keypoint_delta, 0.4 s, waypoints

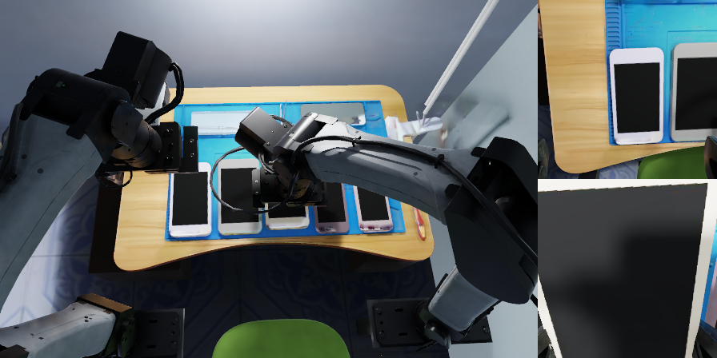R 55 691 242, -2 100 6, 100 2 4, 82. L -153 551 253, 3 97 24, 100 -4 4, 96. Camera 723, 3 93 37, 100 -3 0

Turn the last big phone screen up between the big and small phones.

R506505495546503501464498494 L495503493494508490485497487
